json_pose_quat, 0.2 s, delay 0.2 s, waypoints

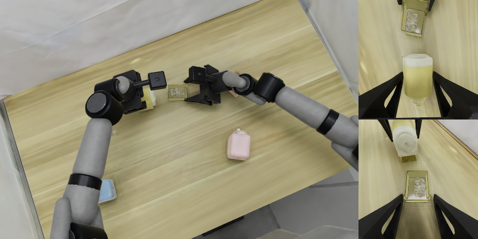R 474 -15 26, 30 75 -59, 93 -37 1, 55. L 497 123 58, -5 -31 -95, -98 18 -1, 55. Camera 197 131 945, 22 -9 -97, -39 -92 0
{"right": {"position": [0.474, -0.015, 0.026], "rotation": [0.252, -0.737, -0.502, -0.375], "gripper": 0.055}, "left": {"position": [0.497, 0.123, 0.058], "rotation": [0.117, 0.631, -0.760, 0.104], "gripper": 0.055}}

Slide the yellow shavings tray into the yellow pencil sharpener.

{"right": {"rotation": [0.251, -0.737, -0.504, -0.374], "gripper": 0.036}, "left": {"rotation": [0.119, 0.633, -0.758, 0.102], "gripper": 0.057}}
